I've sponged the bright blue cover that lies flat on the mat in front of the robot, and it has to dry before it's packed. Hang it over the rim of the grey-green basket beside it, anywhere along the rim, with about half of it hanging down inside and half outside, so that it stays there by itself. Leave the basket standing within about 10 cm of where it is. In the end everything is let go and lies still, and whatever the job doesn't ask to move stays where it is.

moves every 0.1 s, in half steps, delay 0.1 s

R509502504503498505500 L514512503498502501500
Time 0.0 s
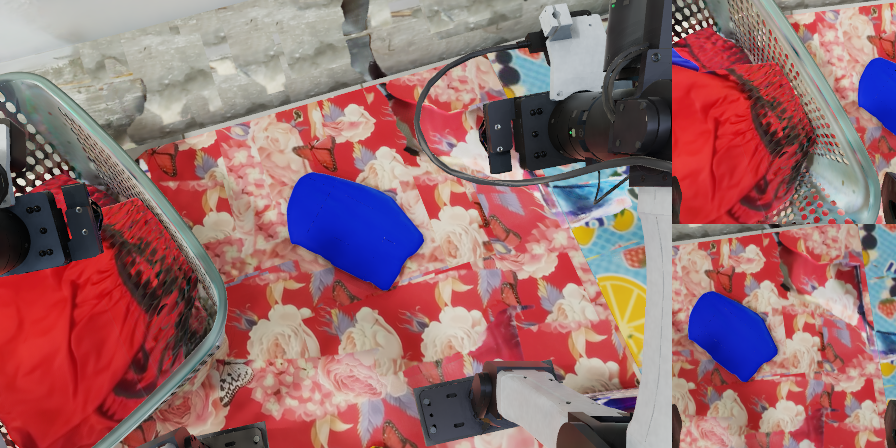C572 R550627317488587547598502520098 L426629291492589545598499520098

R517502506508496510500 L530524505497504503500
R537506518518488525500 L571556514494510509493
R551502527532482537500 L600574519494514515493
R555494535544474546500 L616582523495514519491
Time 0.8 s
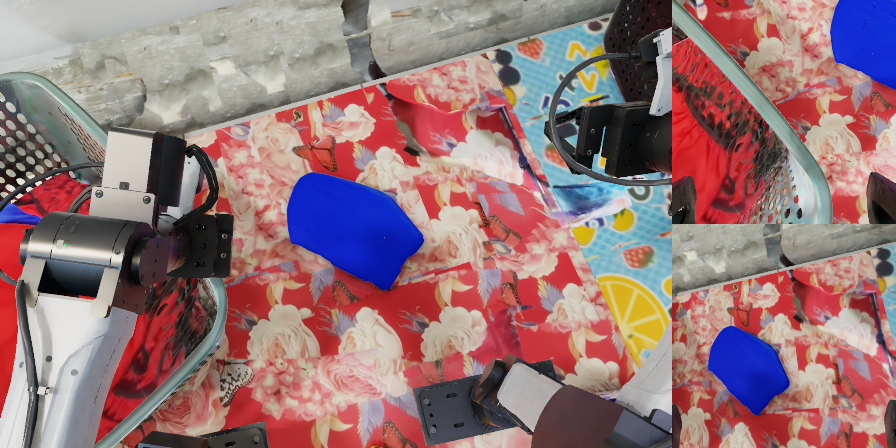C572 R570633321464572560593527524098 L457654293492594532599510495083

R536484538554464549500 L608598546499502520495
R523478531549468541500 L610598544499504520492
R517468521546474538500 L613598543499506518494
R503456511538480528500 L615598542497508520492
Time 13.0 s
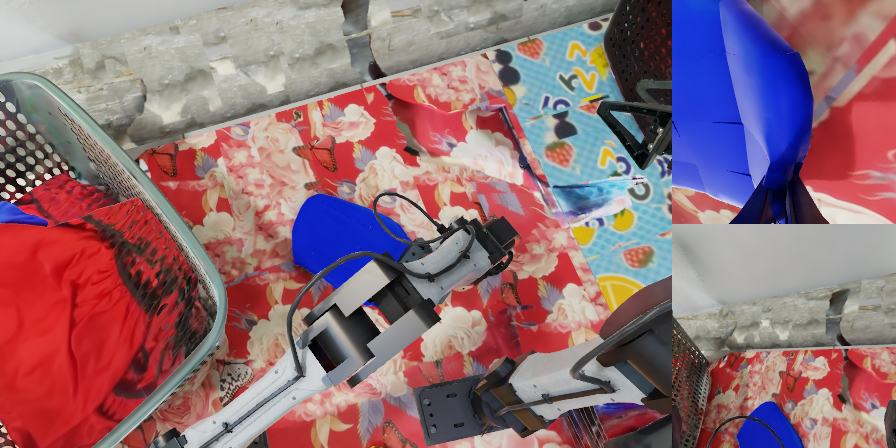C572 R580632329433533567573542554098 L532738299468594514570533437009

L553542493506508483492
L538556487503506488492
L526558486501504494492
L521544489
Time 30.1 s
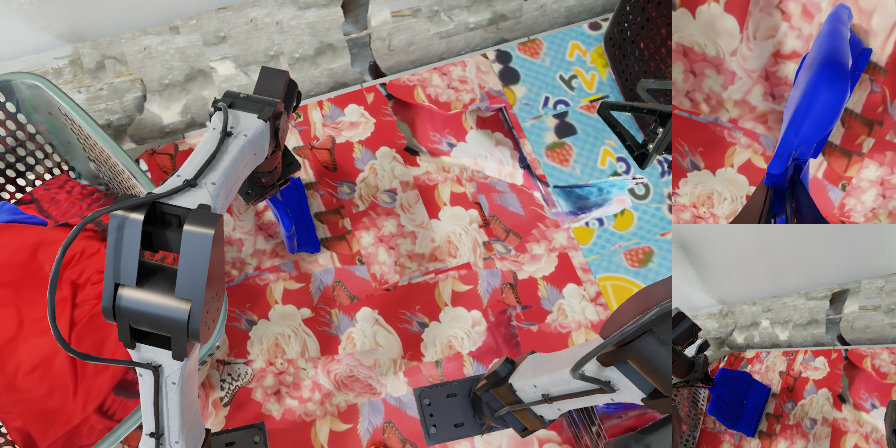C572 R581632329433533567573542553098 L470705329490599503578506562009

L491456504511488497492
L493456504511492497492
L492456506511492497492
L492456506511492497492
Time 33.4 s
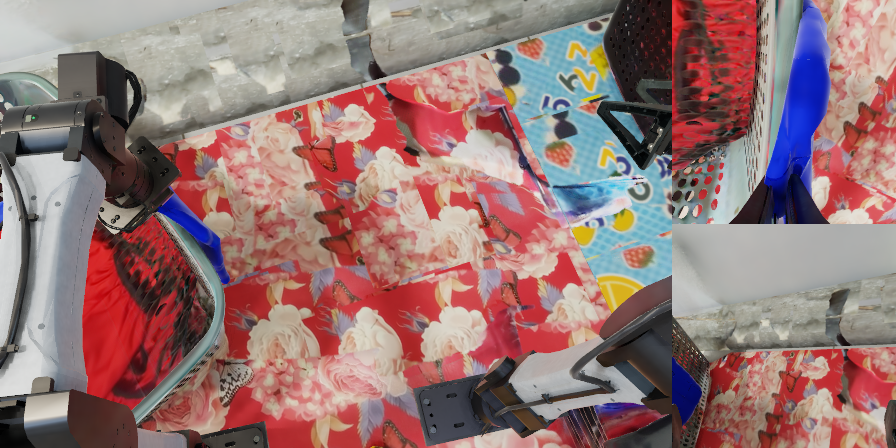C572 R581632329433533567573542553098 L438662306497599513568492573009

L442470426514510479492
L445470432516510477492
L457474444515512481492
L471476453515514483492
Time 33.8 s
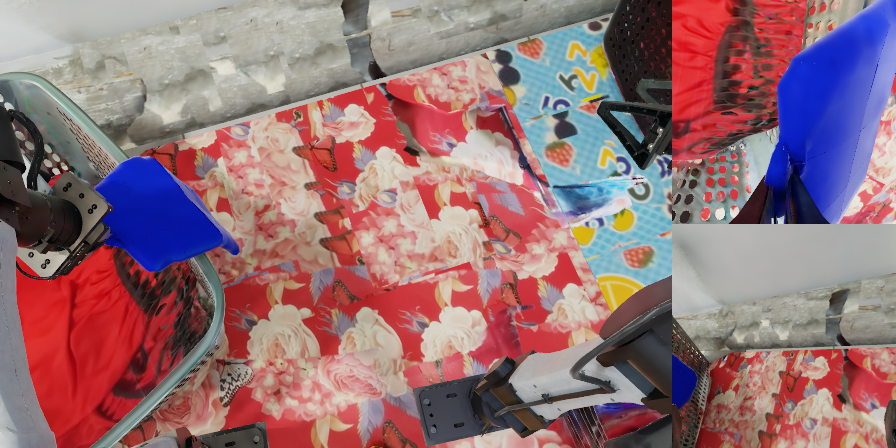C572 R581632329433533567573542553098 L425657294507598519563481576009

L489482470514516487492
L497486479511514490492
L503488486509512496492
L506488491508512500492
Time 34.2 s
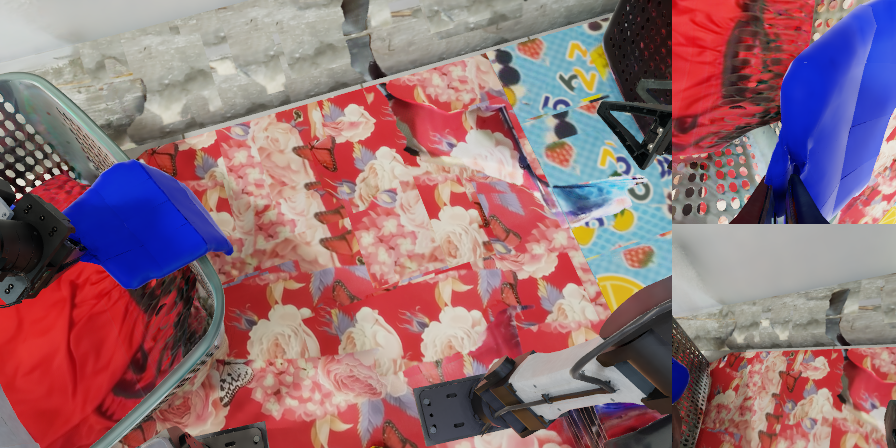C572 R581632329433533567573542553098 L421656289515596522562473574009

L507490496508510502492
L507492496506508501492
L505492497506506501492
L505492497506506501492
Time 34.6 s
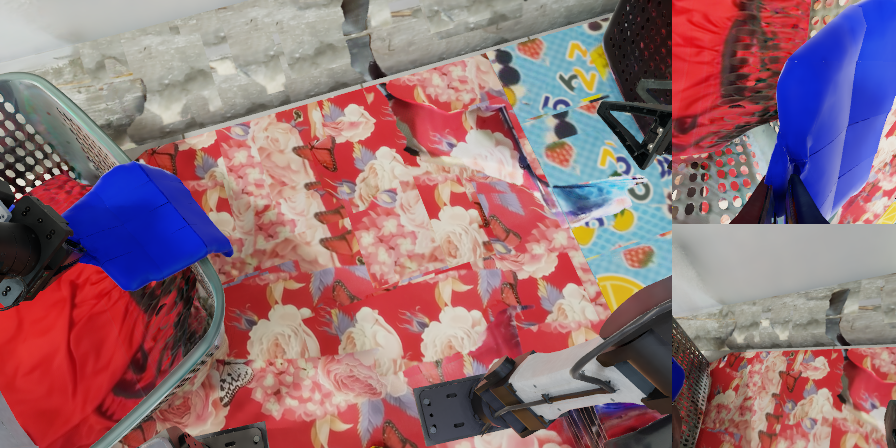C572 R581632329433533567573542553098 L421655289516596523563472572009

L505494497504506501492
L503498497
hold
hold
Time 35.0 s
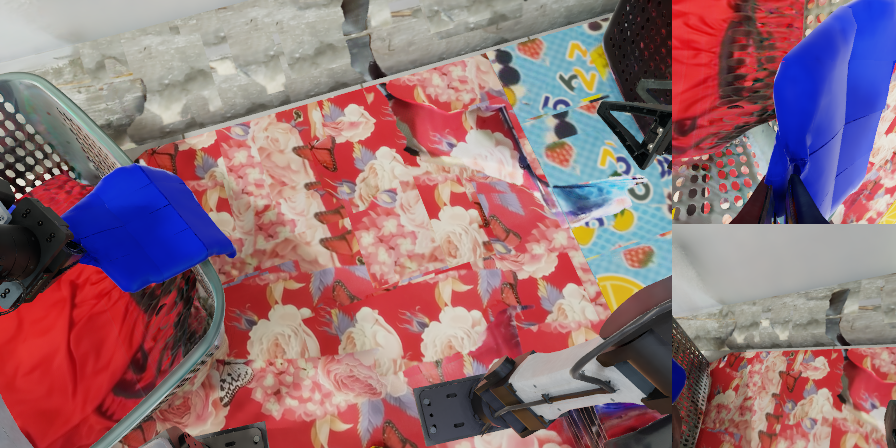C572 R581632329433533567573542553098 L422654289516596525565471570009

hold
hold
hold
L500510502503498497492
L500520500505498495492
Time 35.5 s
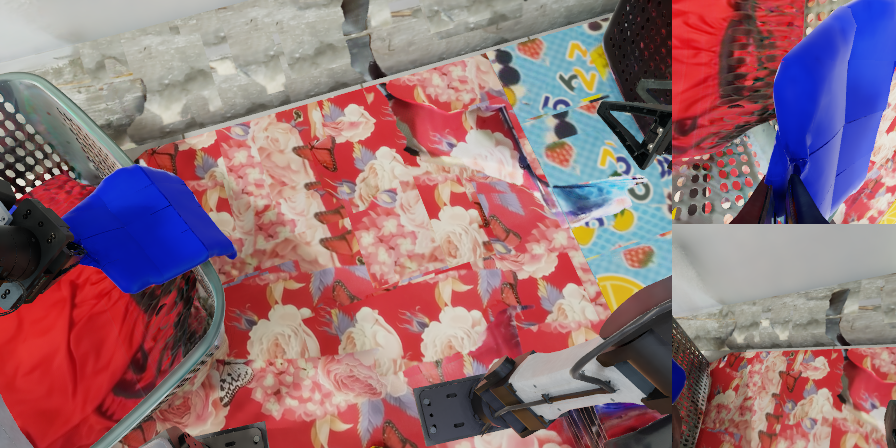C572 R581632329433533567573542553098 L422654288516596525565471570009

L500550502516500487492
L495570511526500486492
L494582525533500484492
L494580540539502485492
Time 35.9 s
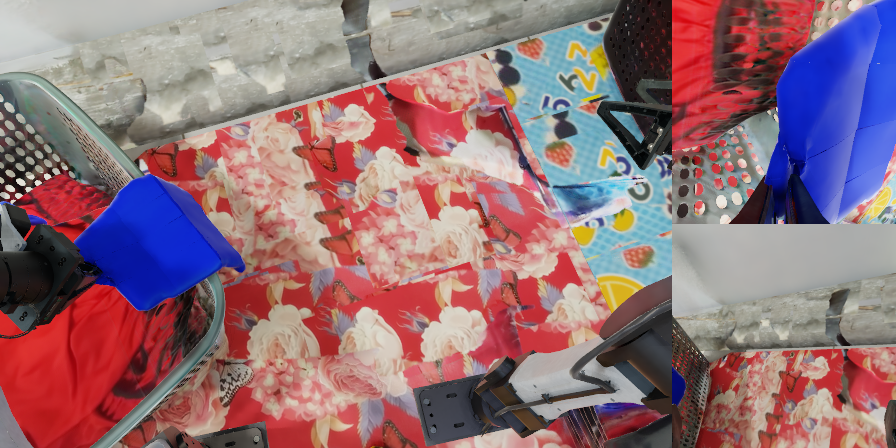C572 R581632329433533567573542553098 L424664284525593525560464572009

L497570553542504488492
L498564557542504490492
L499554562537502491492
L499550560533502492492
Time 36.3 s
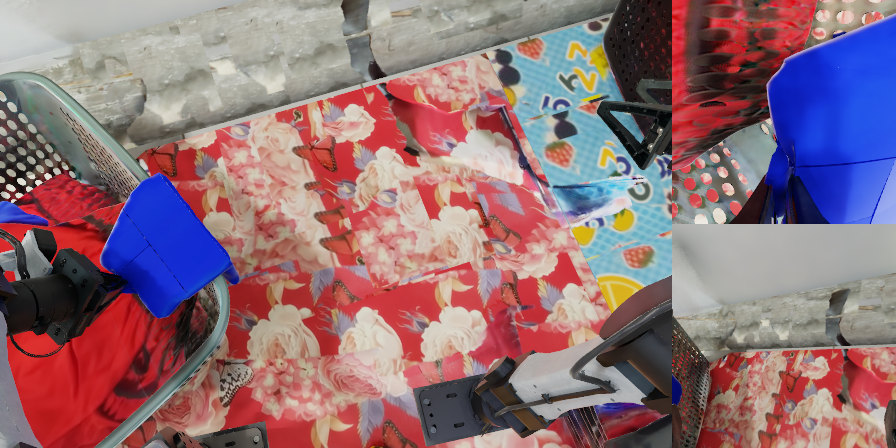C572 R581632329433533567573542553098 L427678284535587535555450567009

L496538555526502494492
L495530546522500495492
L492516539517500498492
L494510532513500499492
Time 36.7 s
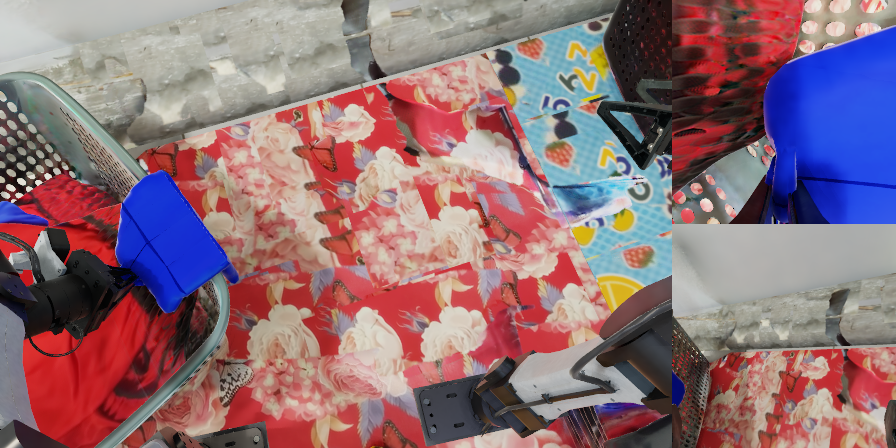C572 R581632329433533567573542553098 L428684288538582543553442562009

L493506527509500498492
L494508523507500498492
L495508521
L495508519
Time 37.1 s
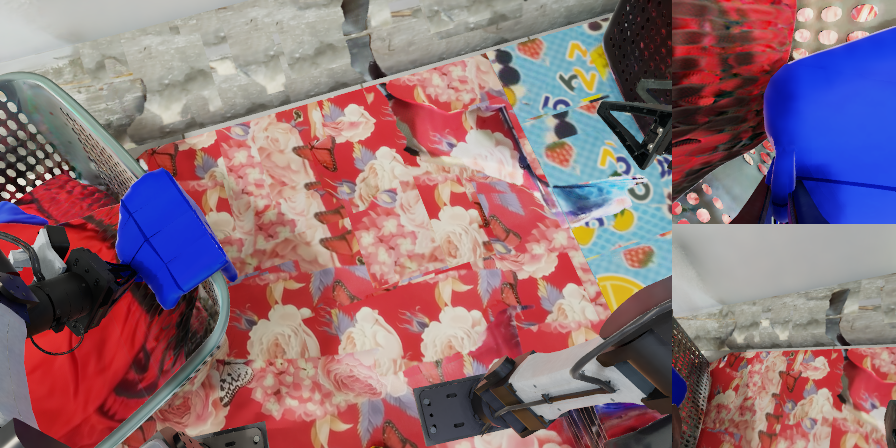C572 R581632329433533567573542553098 L428684290538581545553441560009

L496506517
L497502514
L498500508
hold
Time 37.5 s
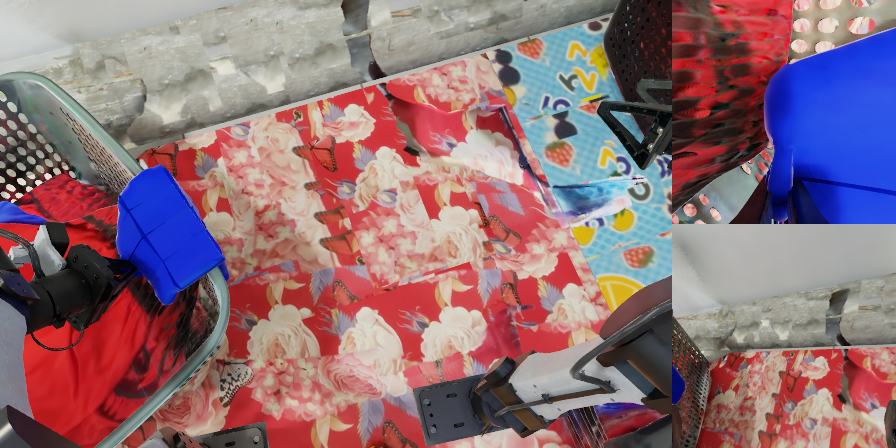C572 R581632329433533567573542553098 L427685292539579547553439559009

hold
hold
hold
hold
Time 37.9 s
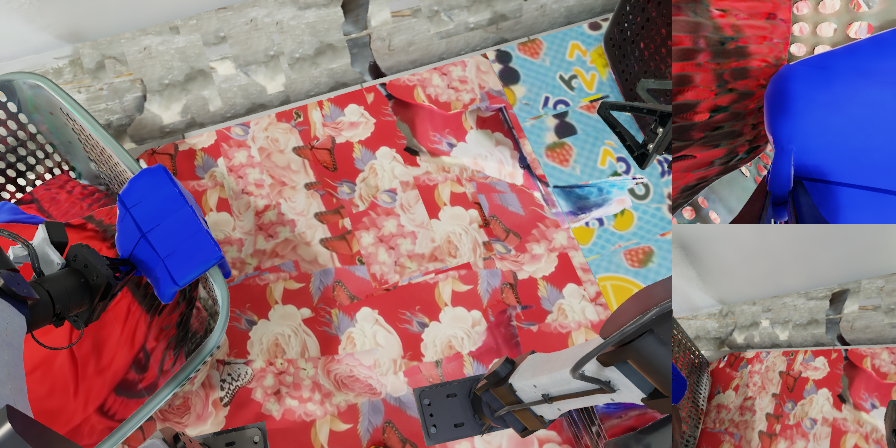C572 R581632329433533567573542553098 L426685292538579548553439559009

hold
hold
hold
L500506498499500498492
L499512496497500495492
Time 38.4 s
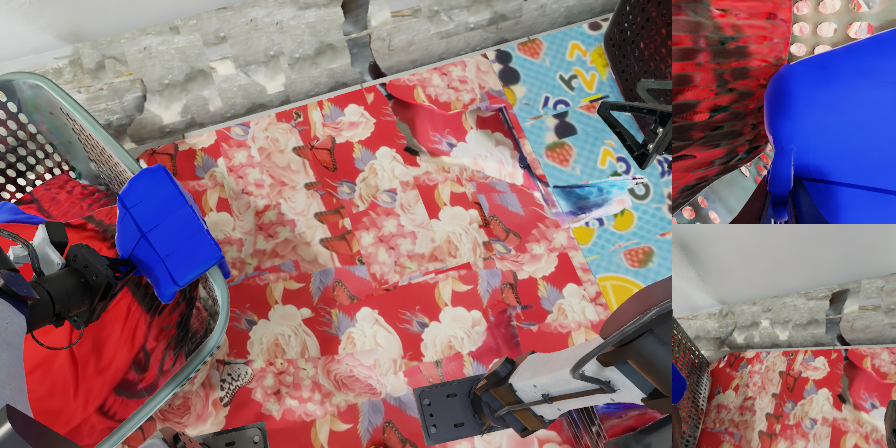C572 R581632329433533567573542553098 L427685292538579547553439559009

L496524493497502489492
L494532490497502487492
L488538489498504485492
L486536488499506487492
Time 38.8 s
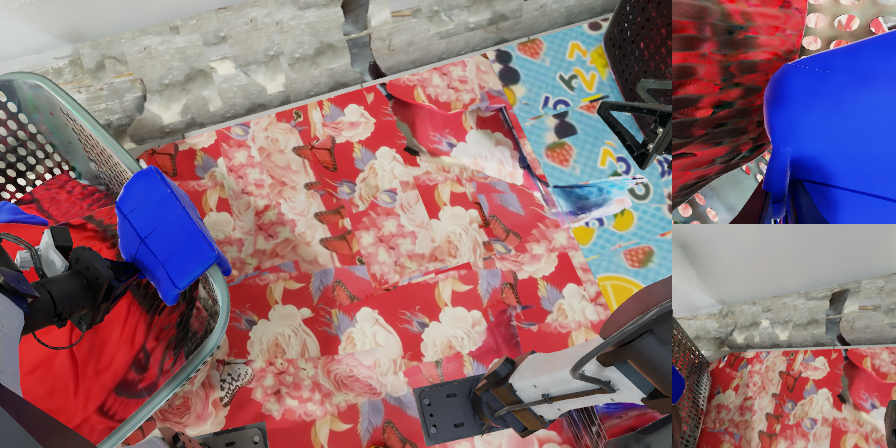C572 R581632329433533567573542553098 L427689291544578545547437562009

L488528491500506492492
L489516495503506497492
L488502499506506501492
L490498499505504503492
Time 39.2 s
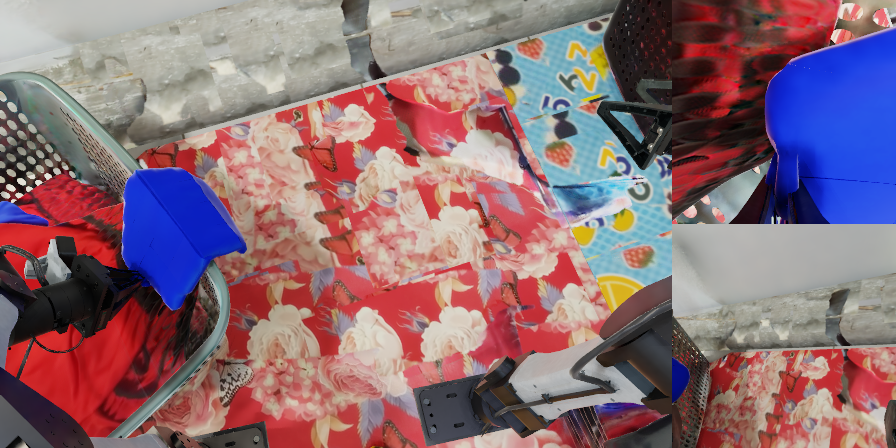C572 R581632329433533567573542553098 L426694290550575543543435563009

L490496499503504505492
L490496499503504505492
L490496499503504505492
L490496499503504505492
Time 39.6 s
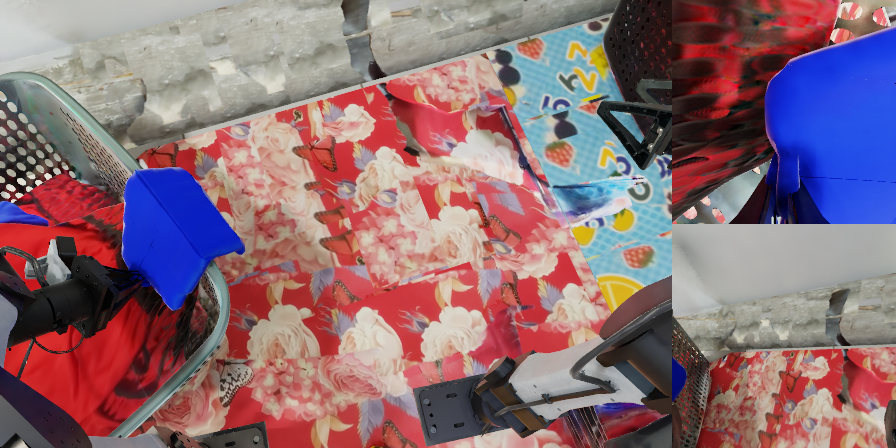C572 R581632329433533567573542553098 L426694290550575544543434562009

L492496500
L494498499
hold
L501500496
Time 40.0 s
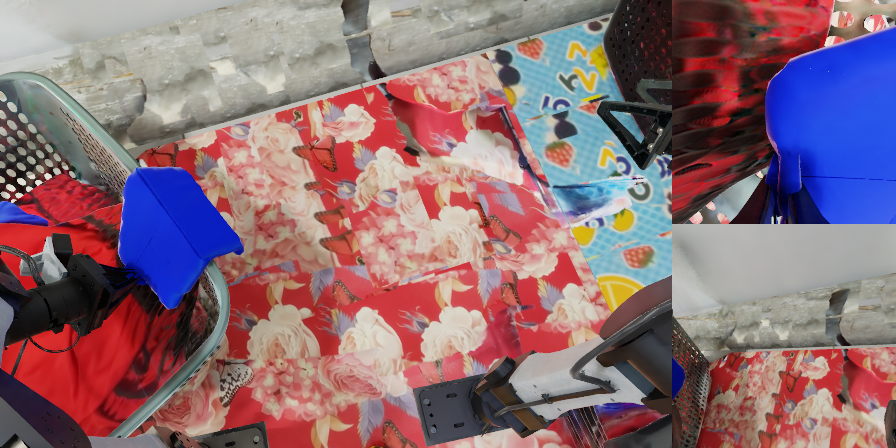C572 R581632329433533567573542553098 L425694290549575545546434559009

L503500495
L503500495
L503502495
L501500496
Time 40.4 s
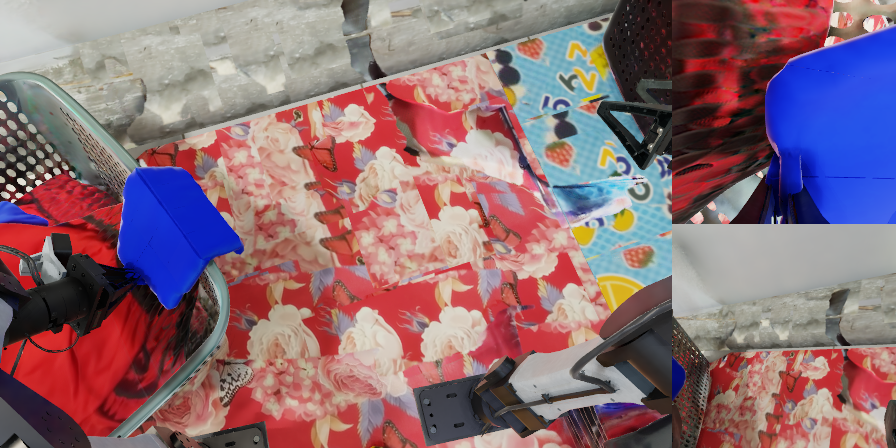C572 R581632329433533567573542553098 L425694290550575545546434559009

L501502496
hold
hold
hold
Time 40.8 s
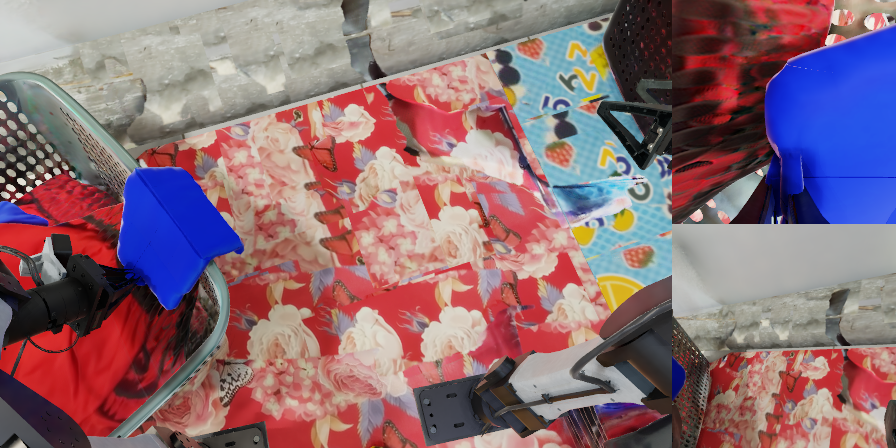C572 R581632329433533567573542553098 L425694290550575544546434560009

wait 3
L500502498500500500527
L500502498500500500527
L500500498500500500520
hold
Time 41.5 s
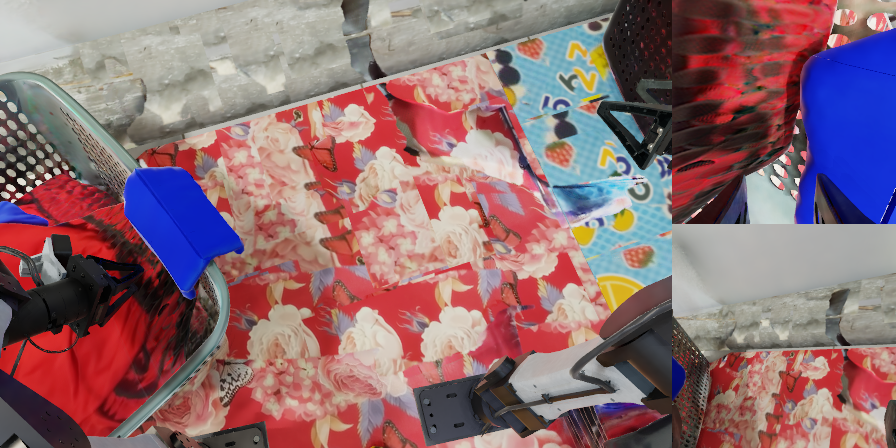C572 R581632329433533567573542553098 L425694290550575544546435560034

hold
hold
L499488498
L495478495
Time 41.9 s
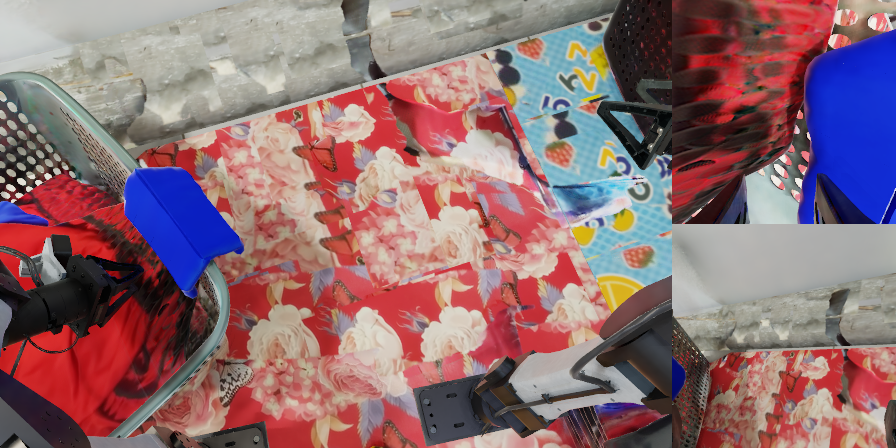C572 R581632329433533567573542553098 L425694290550575544546435560034

L486442488500500500514
L479410486501500502514
L477372484504502507521
L486348480503502511515
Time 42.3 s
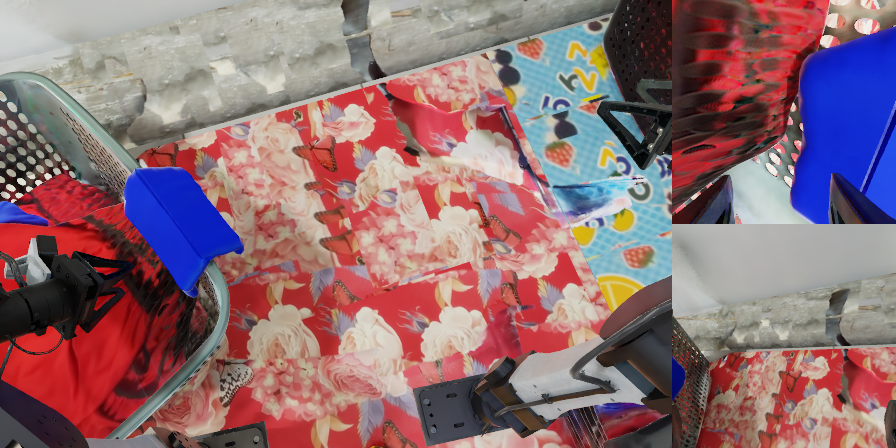C572 R581632329433533567573542553098 L421687289550575544544435562051

L501338480502504515522
L513338481500504516515
L519350480496502516519
L521360481496502516512
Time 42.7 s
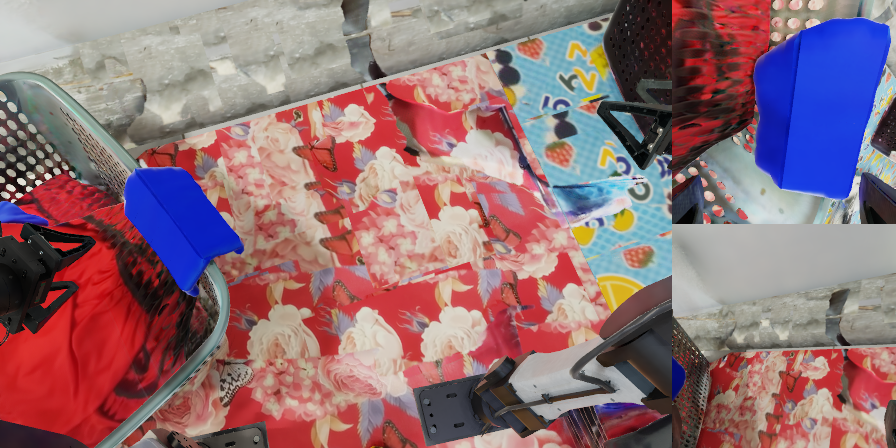C572 R581632329433533567573542553098 L417663288542578546550437560079

L523384483495500513513
L527402484493500511508
L526430486494500507506
L521448489495500505500
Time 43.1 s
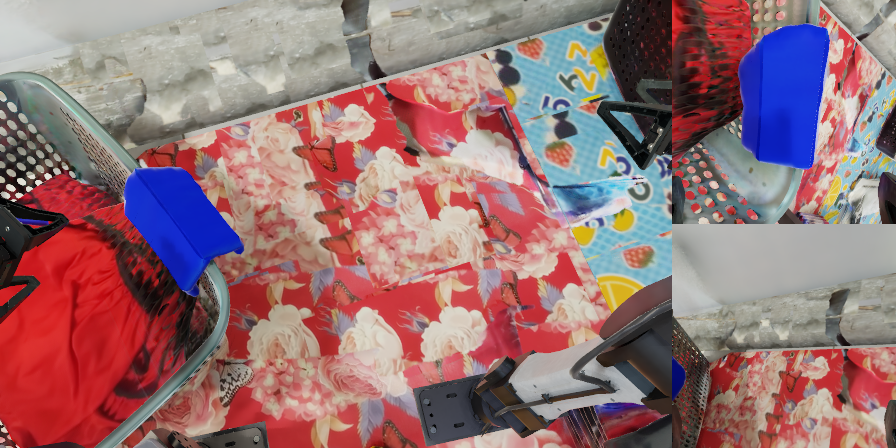C572 R581632329433533567573542553098 L417645288536581546556442559096

L519470490
L516480494
L516486496
L515486500
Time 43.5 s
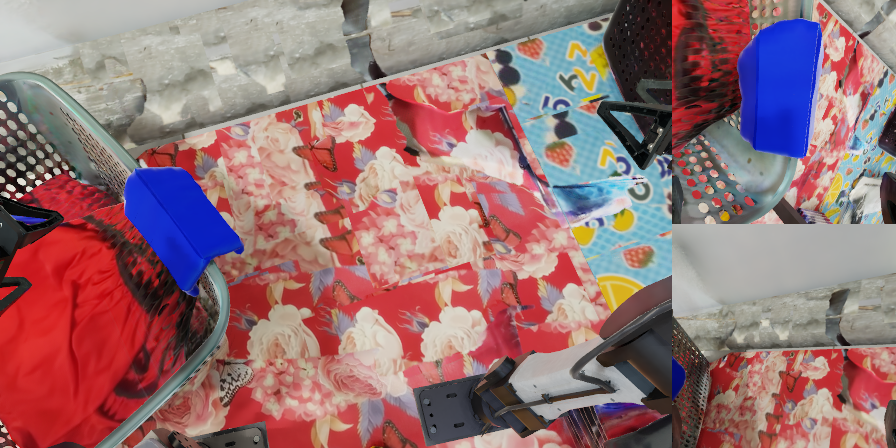C572 R581632329433533567573542553098 L418642286535583544556444561097

L515486500
L514486501
L511488499
L509490498
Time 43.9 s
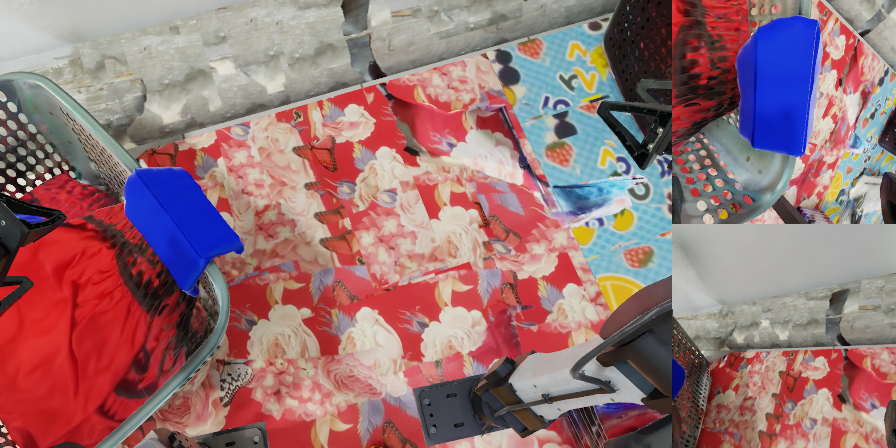C572 R581632329433533567573542553098 L418641287535583544556444561097

L507492496
L507494496
L505496495
L503500497
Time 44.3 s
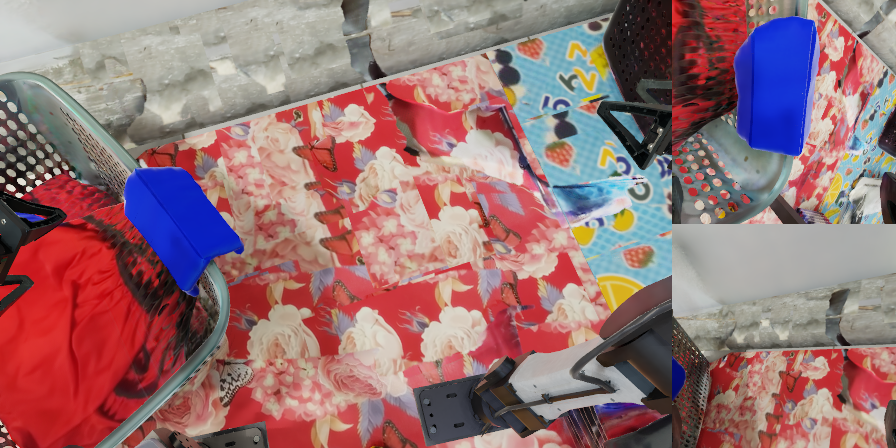C572 R581632329433533567573542553098 L419640287534583545557444561097

hold
hold
hold
hold
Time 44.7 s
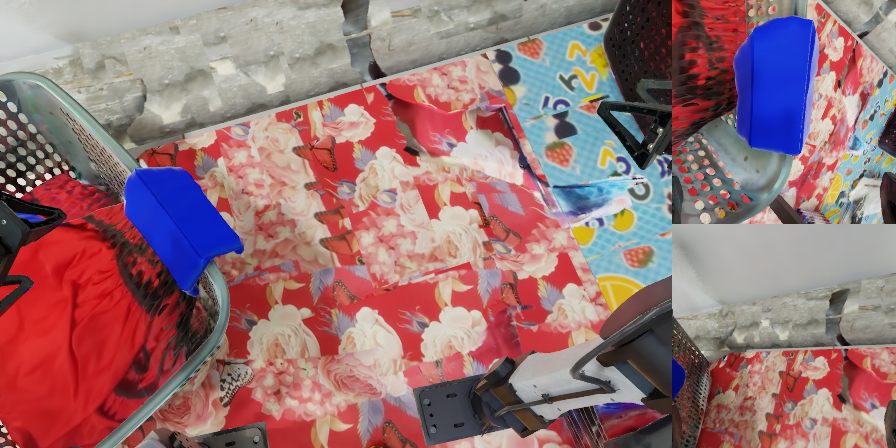C572 R581632329433533567573542553098 L419640287534583545557444561097

hold
hold
hold
hold
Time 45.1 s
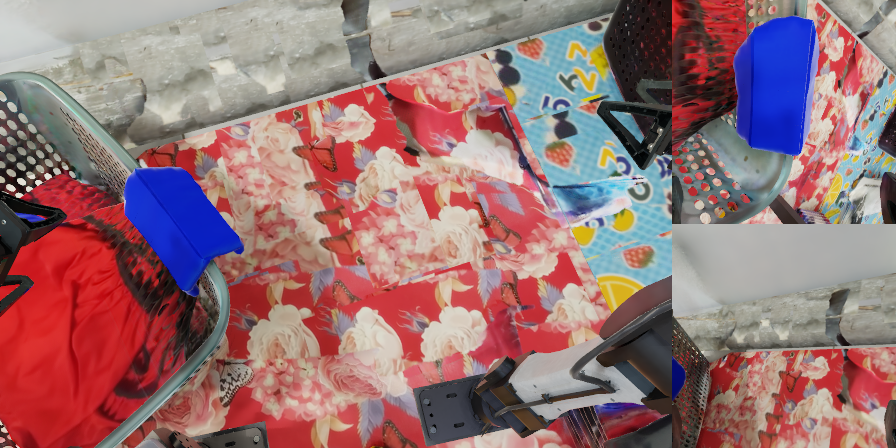C572 R581632329433533567573542553098 L419640287534583545557444561097

hold
hold
hold
hold
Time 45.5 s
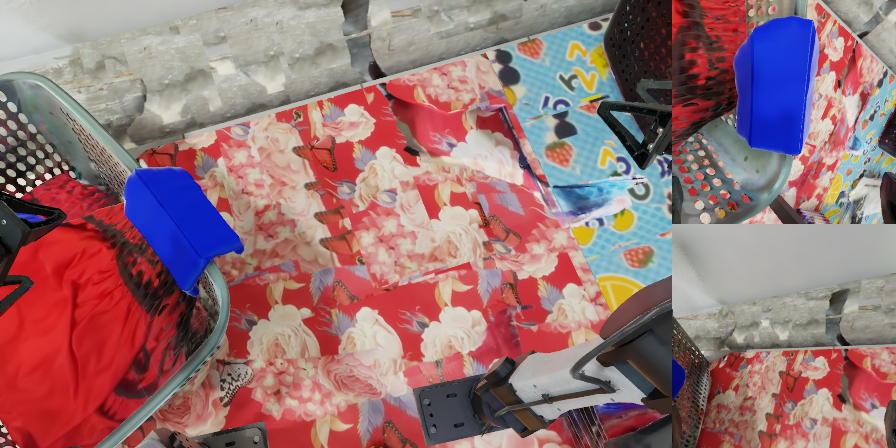C572 R581632329433533567573542553098 L419640287534583545557444561097

done
